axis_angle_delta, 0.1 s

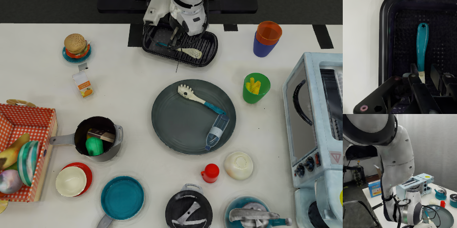R 363 -12 24, -9 -15 -98, -96 29 5, 26. Camera 1029 -25 826, -45 0 -89, 0 100 0

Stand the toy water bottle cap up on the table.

position: 2.4 0.8 6.8; rotation: 0.00 0.09 -1.00 8.1
